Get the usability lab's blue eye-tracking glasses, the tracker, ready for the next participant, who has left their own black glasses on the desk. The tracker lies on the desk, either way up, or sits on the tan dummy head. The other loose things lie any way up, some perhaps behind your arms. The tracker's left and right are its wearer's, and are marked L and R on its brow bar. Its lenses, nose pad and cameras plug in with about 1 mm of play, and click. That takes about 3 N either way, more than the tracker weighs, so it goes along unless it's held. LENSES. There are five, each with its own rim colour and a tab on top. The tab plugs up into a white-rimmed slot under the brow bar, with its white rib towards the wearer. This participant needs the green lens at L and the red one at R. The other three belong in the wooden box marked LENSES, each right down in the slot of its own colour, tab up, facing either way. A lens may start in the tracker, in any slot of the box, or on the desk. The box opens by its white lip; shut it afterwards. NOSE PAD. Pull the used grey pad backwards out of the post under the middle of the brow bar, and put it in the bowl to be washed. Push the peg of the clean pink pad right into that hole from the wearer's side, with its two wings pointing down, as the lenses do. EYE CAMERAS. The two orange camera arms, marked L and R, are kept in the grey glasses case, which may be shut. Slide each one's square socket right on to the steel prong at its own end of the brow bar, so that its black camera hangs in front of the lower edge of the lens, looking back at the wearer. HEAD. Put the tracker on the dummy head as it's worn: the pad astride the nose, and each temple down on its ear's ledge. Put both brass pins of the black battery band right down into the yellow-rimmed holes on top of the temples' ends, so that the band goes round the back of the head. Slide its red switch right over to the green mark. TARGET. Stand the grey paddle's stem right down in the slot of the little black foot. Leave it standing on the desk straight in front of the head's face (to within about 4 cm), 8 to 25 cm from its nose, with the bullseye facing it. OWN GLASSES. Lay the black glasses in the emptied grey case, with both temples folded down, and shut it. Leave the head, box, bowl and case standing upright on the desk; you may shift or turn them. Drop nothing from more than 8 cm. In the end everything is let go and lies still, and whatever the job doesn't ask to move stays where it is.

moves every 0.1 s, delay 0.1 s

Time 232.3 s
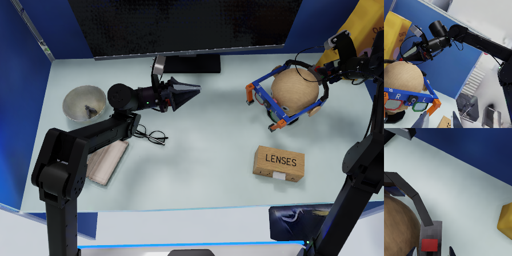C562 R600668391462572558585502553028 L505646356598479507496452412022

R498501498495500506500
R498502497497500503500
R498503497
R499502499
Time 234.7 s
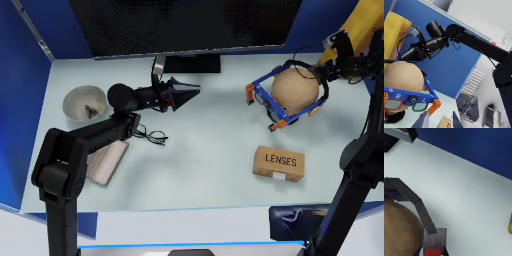C562 R598670392458572556585508553017 L505646356598479507496452412022

R500501500500500500495
R499500500500500501495
R499501500500500501495
R499500499500500501495
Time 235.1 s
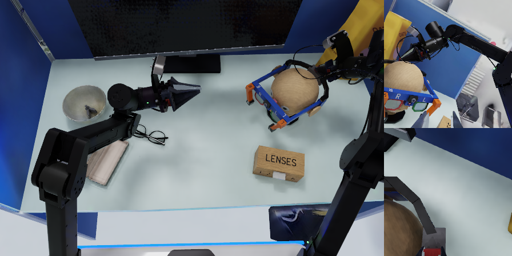C562 R598670393459572556585508552014 L505646356598479507496452412022

R499500499500500501508
hold
hold
hold
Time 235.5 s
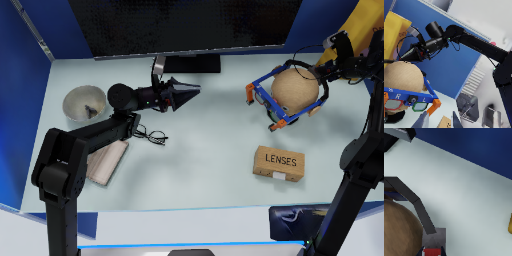C562 R598670393459572556585508552014 L505646356598479507496452412022

R501500496
R503500493
R502500494
R502500494
R503500493
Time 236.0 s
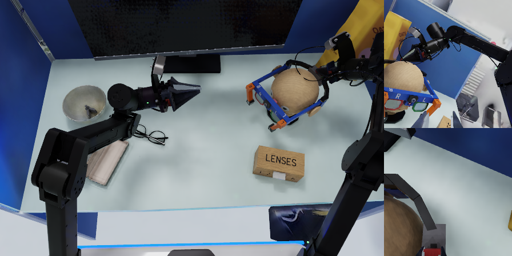C562 R599670391458571556585509552014 L505646356598479507496452412022

R503500493
R503500493
R503500492
R502500493
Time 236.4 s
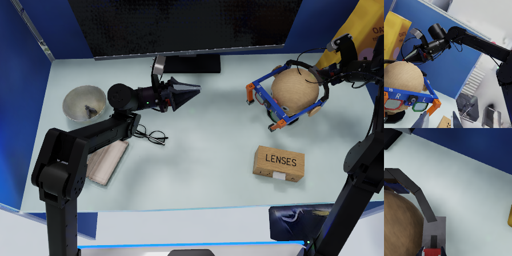C562 R600670389458572556585509551014 L505646356598479507496452412022

R501500496
R500500498
R500500498
R500500498
R500500498
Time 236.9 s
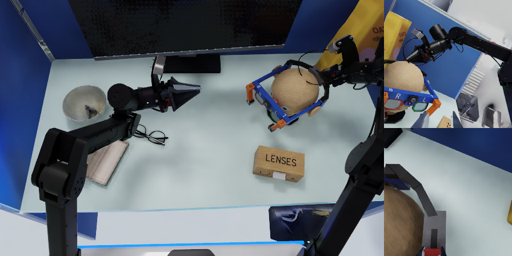C562 R601670388458572556585509552014 L505646356598479507496452412022

hold
hold
hold
hold
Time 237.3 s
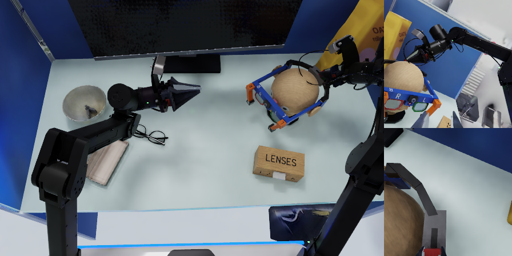C562 R601670388458571556585509552014 L505646356598479507496452412022

hold
R500500498
R501500497
R500500498
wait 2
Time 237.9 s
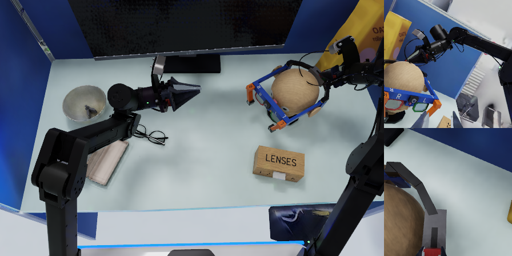C562 R601670387458572556585509552014 L505646356598479507496452412022

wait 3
R500500501499500500490
R499500501
R499501502500500500514
R499501502501500500513
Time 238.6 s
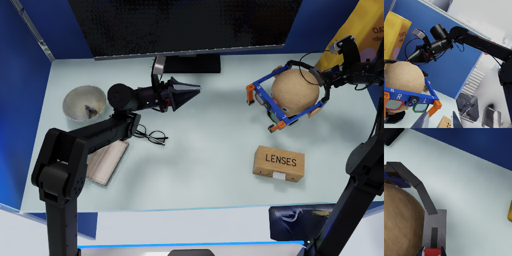C562 R601670387458572555585509552015 L505646356598479507496452412022

R500501502501500500510
R502497504
R502496504
R502496504
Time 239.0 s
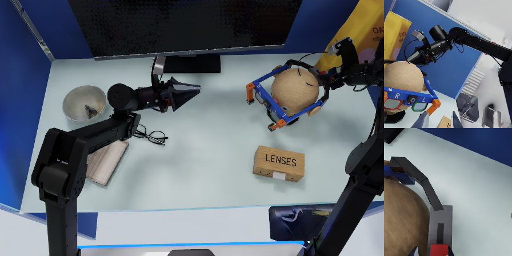C562 R601671387458573554585510552026 L505646356598479507496452412022

R506491497 L491511500503491504495
R509483491 L482522500505482508495
R511481487 L474533504509475517500
R510479486 L469540507511471525500
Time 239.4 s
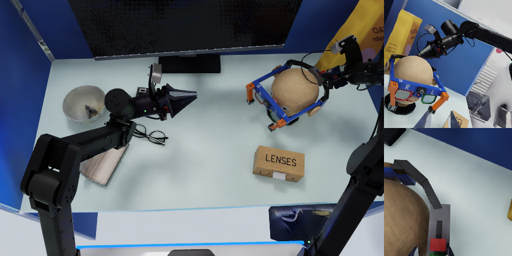C562 R602668385458572555585510552026 L502651354597486519510455411018

R505487491 L468543507511475533500
R501495496 L469544505510480538500
L470544503508488542500
L471545501506493544500
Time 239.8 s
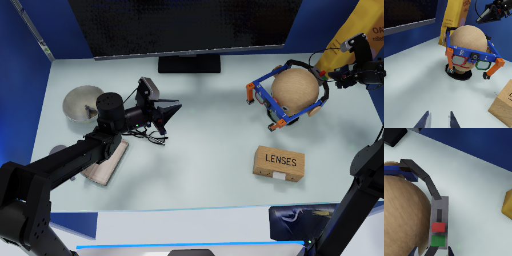C562 R604664383458572555585510552026 L491664355587519546550480416018

L472542499504500544500
L472539498503505544500
L473537496500511544500
L474538495498514543500
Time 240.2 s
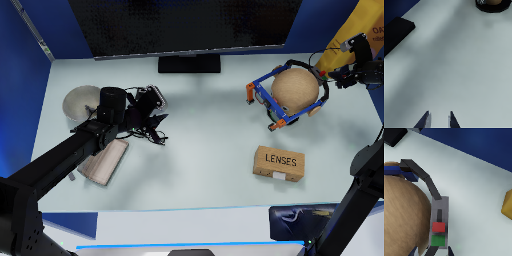C562 R604663383458572555585509552026 L480677356565558549552514415018

L474539493494519541500
L475536492492522539500
L475533491490525537500
L476532490488527535500
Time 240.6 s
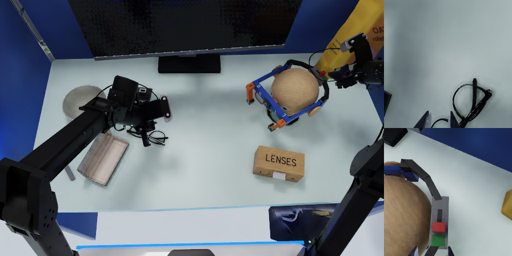C562 R604663383458572555585509552026 L471689355537587533519528406018

L476530490486527531500
L477527489485527527500
L482520490486522520500
L487515491488518515500
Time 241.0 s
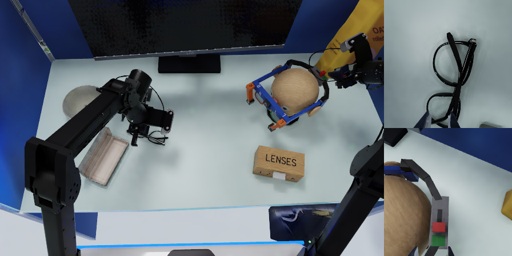C562 R604663383458572555585509552026 L463698354510599512479514403018

L492509492492510508500
L496505493495505504500
L498502495497501501500
L499503496
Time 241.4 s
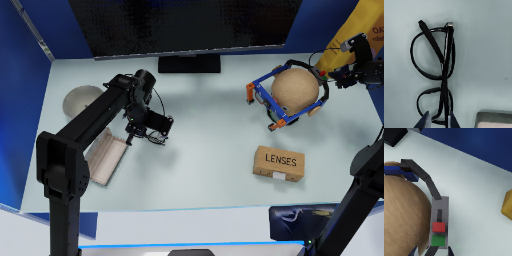C562 R604663383458572555585509552026 L460700353502600505467505406018

L499503496
L499503496
L499503496
L500501498
hold
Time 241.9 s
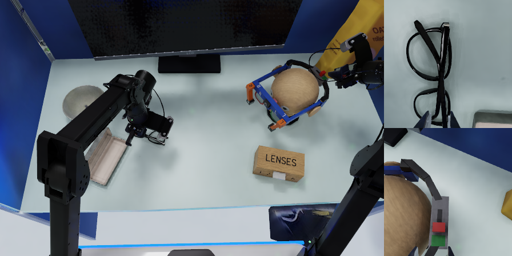C562 R604663383458572555585509552026 L460701352501600503467503406018

hold
hold
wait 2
L501511501500501500500
L502521501499502500500
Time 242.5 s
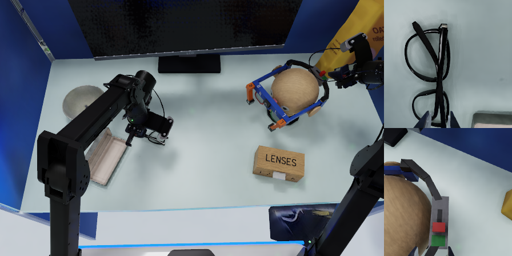C562 R604663383458572555585509552026 L460701352502600502466503406018

L502524502
L501521502
L501511502
L501504502
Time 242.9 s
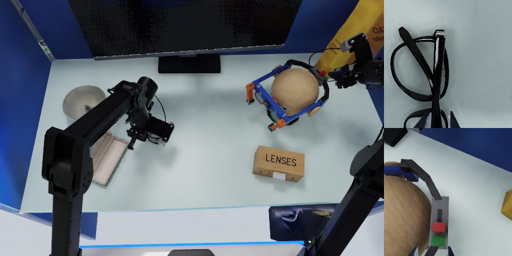C562 R604663383458572555585509552026 L460709352501600501465501406018

hold
hold
L501500501501500500483
L500500501501500500483
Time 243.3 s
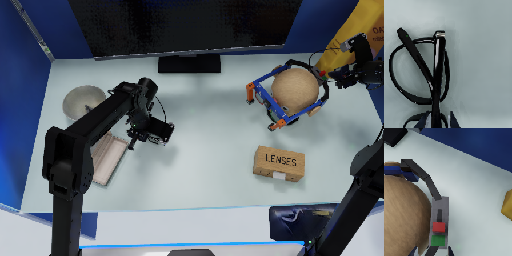C562 R604663383458572555585509552026 L461709352501600501465502406013

L500500500500500500493
L500501500500500500493
L500500500500500500493
L500486499
L499472499
L496471494500487499493
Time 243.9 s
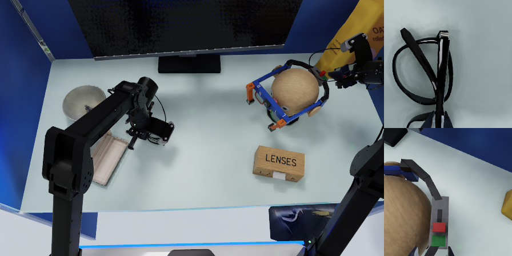C562 R604663383458572555585509552026 L461707352501600501465501406008

L493477489501474499493
L489487484500461498493
L486491482500455498493
L482493483501451498493
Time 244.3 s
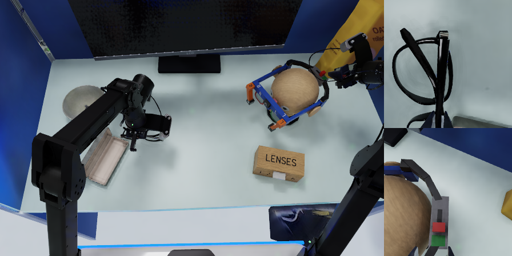C562 R604663383458572555585509552026 L459701347501600502497502400008

L478494483501450498493
L473497481501450498493
L469499479500451499493
L468500478499453499493
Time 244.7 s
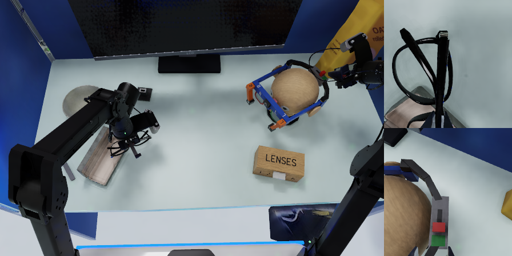C562 R604663383458572555585509552026 L450700339501600502554501416008

L468501478499454499493
L476500483499463500493
L483500487500472500493
L491499494501485500493
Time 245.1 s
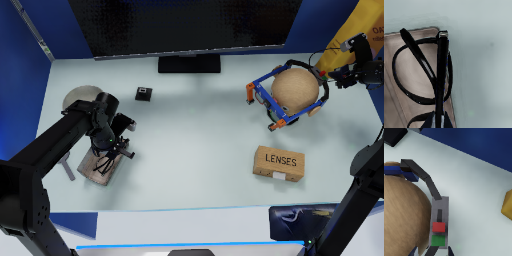C562 R604663383458572555585509552026 L440700331500600500589500454008

L496498499501493500493
L499498502
L499498501
L499498501
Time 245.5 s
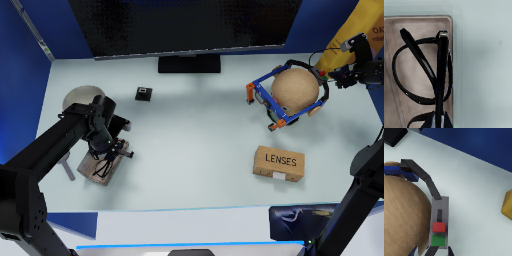C562 R604663383458572555585509552026 L439700330500600500592500462008

L499498501
hold
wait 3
L498507501502500501493
L497512501504500501493
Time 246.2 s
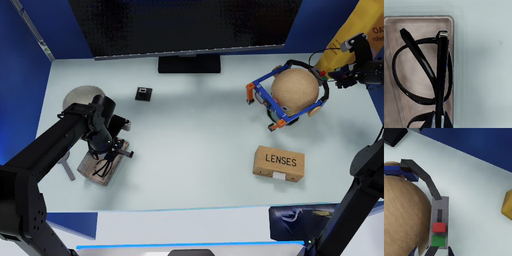C562 R604663383458572555585509552026 L439700330500600501593500463008

L497512501504500501493
L498510502503500501493
L499509502
L499509501502500501493
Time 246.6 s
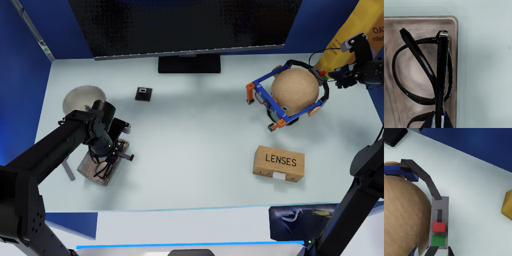C562 R604663383458572555585509552026 L438704330500600505593502463008

L499507501
L499507501
L500508501
L500510499
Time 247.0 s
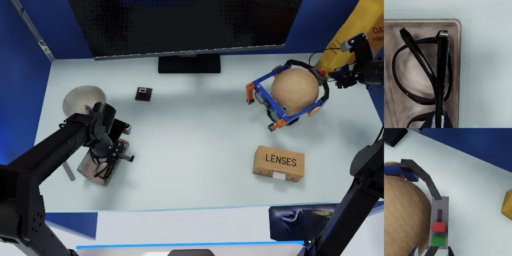C562 R604663383458572555585509552026 L438706331499600507593503463008

L500507499
L500504499
L500503499
L500503499
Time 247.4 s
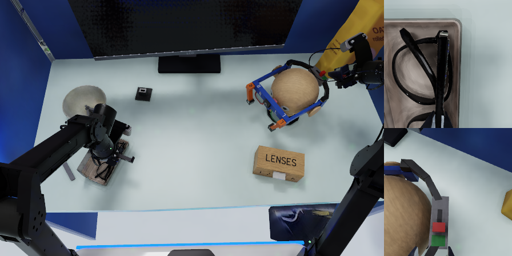C562 R604663383458572555585509552026 L438708331499600507593503463008

L499503499
L499503499
L500503499
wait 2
L499501500500500500514
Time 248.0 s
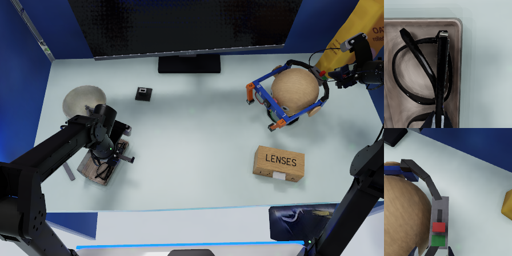C562 R604663383458572555585509552026 L438708330499600507593504463008

L500501500500500500506
hold
hold
hold
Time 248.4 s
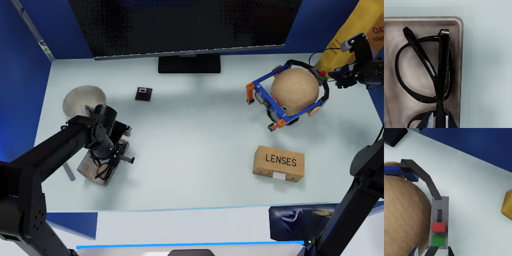C562 R604663383458572555585509552026 L438709330499600507593504463014

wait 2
L500489500
L500479499
L500472499
L501471497
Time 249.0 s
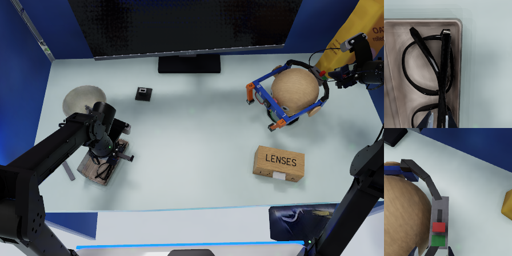C562 R604663383458572555585509552026 L438704331499600507593504463014

L510466492
L518461489
L494470498511499490486
L463482509522497482486
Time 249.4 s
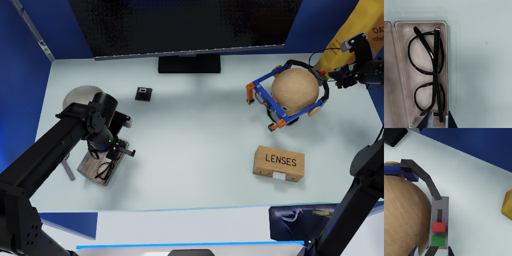C562 R604663383458572555585509552026 L441692329501600509593503463009

L446489518529500485500
L452491520531506491500
L468499514523506496500
L478506510515504497500
